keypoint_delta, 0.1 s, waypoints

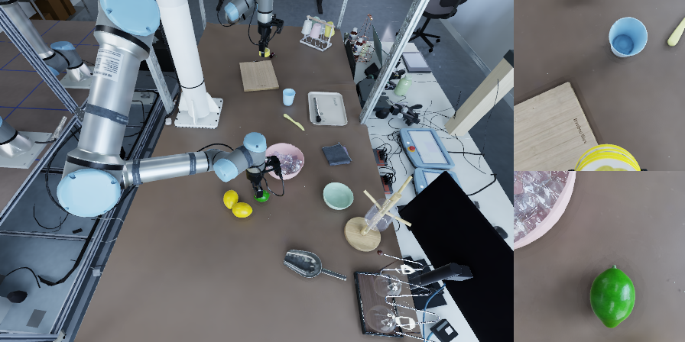R -7 901 536, 0 100 -1, 26 0 -97, 76. L 42 722 1341, 0 100 0, -29 1 -96, 59. Camera 1002, 0 82 58, 100 0 0

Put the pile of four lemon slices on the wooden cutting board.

R500501499498499505501499496 L500550520504500513495501486
